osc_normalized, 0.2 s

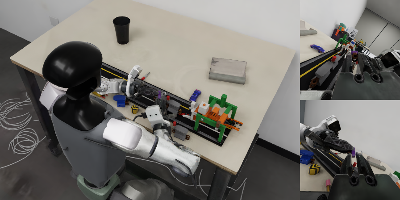R 287 -66 113, 80 55 25, 45 -81 37, 10. L 304 -42 123, 29 -95 7, -83 -22 52, 15. Camera -354 -464 923, 56 39 -73, 57 -82 0

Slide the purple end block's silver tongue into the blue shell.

[-0.003, 0.005, -0.001, -0.001, 0.001, 0.007, 0.55, 0.005, 0.003, 0.006, -0.006, 0.000, 0.005, 1.00]
